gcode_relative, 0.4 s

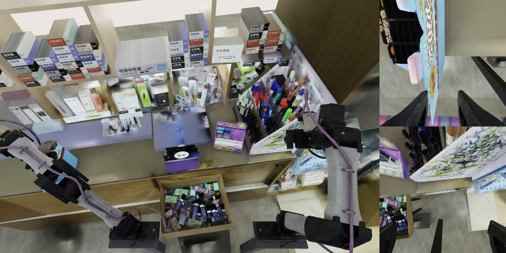R 277 -350 319, 49 1 -87, 1 -100 -1, 90. L 224 662 189, 5 5 -100, 13 -99 -5, 30. Camera -133 43 1016, 56 3 -83, 0 -100 -3

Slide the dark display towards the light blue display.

T2 G91 G1 X4.0 Y-41.4 Z18.4 A-0.3 B0.2 C-6.1 S29.8
